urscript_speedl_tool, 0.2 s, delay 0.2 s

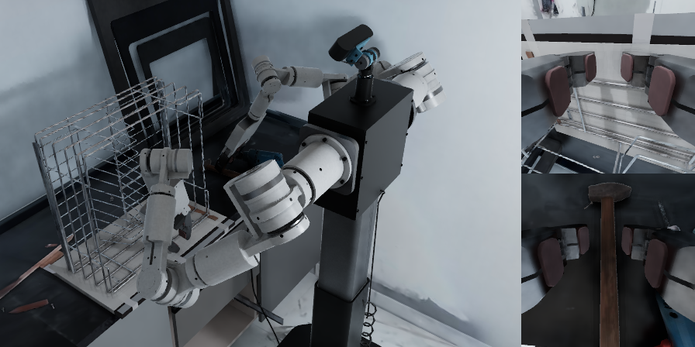R -144 1250 1893, -41 88 25, 53 0 85, 57. L -265 1250 1431, 9 93 35, -60 33 -73, 45. Camera 1299, 0 56 83, 100 0 0

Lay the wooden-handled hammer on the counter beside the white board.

speedl(in_tool([-0.014, 0.001, 0.022, 0.00, 0.00, 0.00]), a=5) # right
rq_move(112) # right
speedl(in_tool([0.000, 0.000, 0.000, 0.00, 0.00, 0.00]), a=5) # left
rq_move(142) # left
